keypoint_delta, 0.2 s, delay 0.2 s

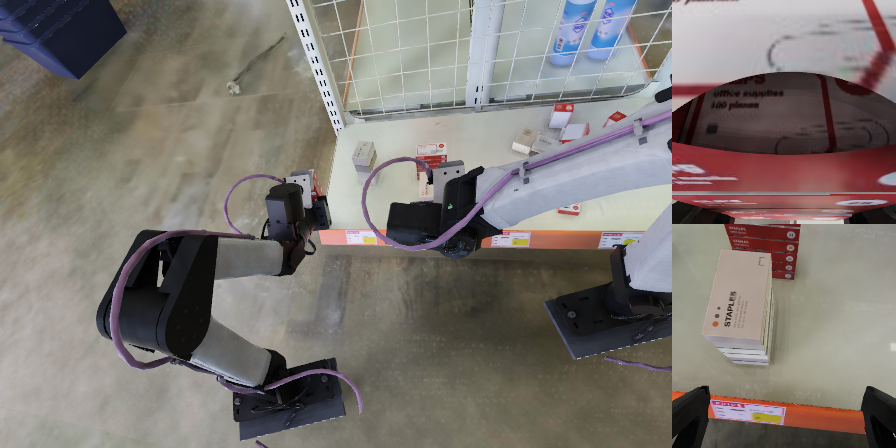R 64 598 362, 6 71 71, 100 -3 -6, 78. L -226 635 453, 2 56 83, 100 1 -3, 51. Camera 831, -22 83 51, 97 26 0

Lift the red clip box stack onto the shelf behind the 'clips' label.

R500498500495499501504500501 L587504500511490500533493510
